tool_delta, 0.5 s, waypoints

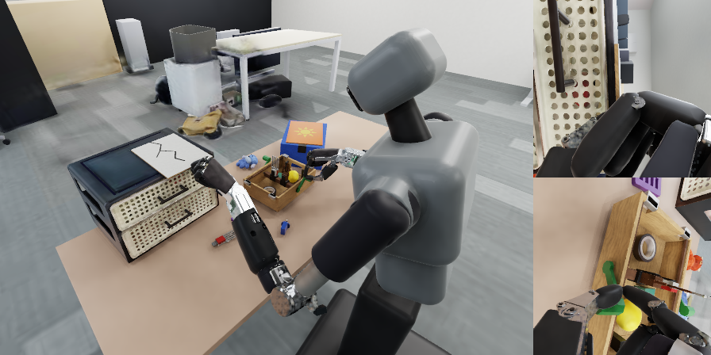R 136 582 797, -67 74 1, -70 -64 31, 0, tips 24 38 155, 9 46 145, -2 34 79, -16 33 80, -26 24 71. L -210 441 657, -89 -3 46, 3 -100 0, 0, tips -24 38 155, -10 47 144, 2 34 81, 17 33 81, 27 23 72. Camera 679, 0 59 81, 100 0 0

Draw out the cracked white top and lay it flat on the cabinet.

R500500500500500500500t500500500i500500500 L497499510500500500500i500500500
